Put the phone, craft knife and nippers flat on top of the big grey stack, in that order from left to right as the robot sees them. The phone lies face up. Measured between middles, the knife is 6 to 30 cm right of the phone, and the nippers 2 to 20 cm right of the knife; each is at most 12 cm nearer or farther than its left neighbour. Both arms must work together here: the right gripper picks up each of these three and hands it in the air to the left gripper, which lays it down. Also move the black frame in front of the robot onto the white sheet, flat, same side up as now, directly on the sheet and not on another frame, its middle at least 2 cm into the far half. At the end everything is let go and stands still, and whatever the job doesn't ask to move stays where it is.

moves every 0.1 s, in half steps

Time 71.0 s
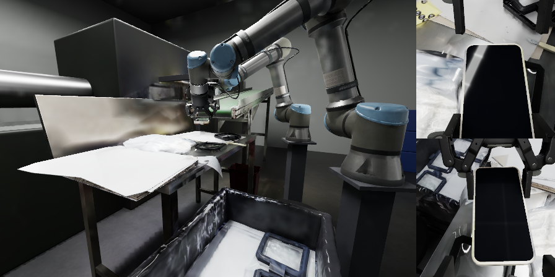C510 R498514495495579439400500509087 L493521471504580560600500494071

R532506538505474503500 L435522367496456499490
R545528539507462502500 L436522369498454499490
R559552545507448502460 L434524369498454499490
R568564546507442502460 L434524369498454499490
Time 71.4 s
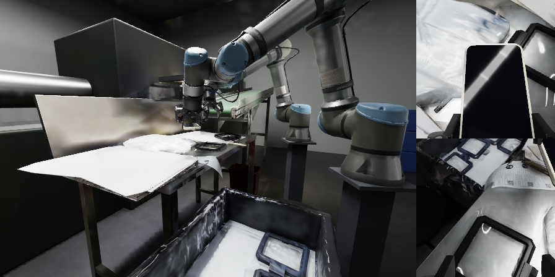C510 R507520502509581442401499483077 L480525447487581557597499523071

R575572549507436502460 L433528368498456499490
R578576550507434502467 L435528367498456499490
R578576552504432499482 L435528367499456498490
R578576552501432498491 L438528368500456500490
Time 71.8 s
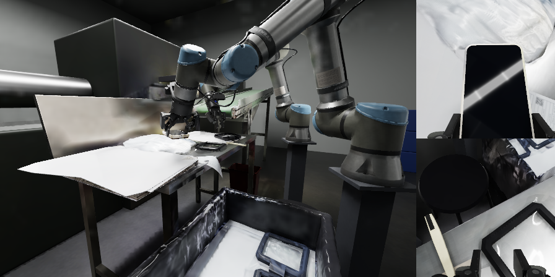C510 R521533511531583453417499444036 L468530423473582550587499550071

R573570549501434496500 L440530368500456500490
R566564545499438498500 L439530366500456500490
R553550536499452498500 L437530366500454500490
R542538529499464498500 L437530366501454502490
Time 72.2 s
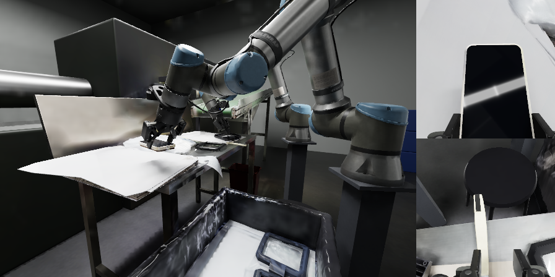C510 R532543518546582467443499418035 L456535399459582540569499572071

R524520516501482498500 L440534370501456504490
R512510507501492498500 L443538373501458504490
R503504503 L457544406501468502490
R501504504 L473550437500478500490
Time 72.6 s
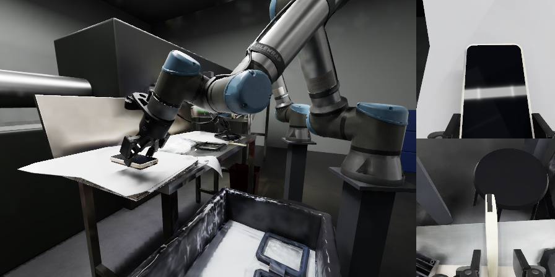C510 R534545519549582469447500415035 L447543378449581529550500587071

R501504504 L490546474500490500490
L496540487
L499520498
L502510499
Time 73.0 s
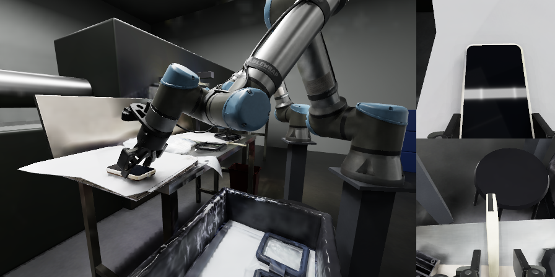C510 R534545520549582470448500415035 L446549376448581528547500588071

hold
hold
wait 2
R509526495 L499498498500500500517
R520554490 L499498498500500500517
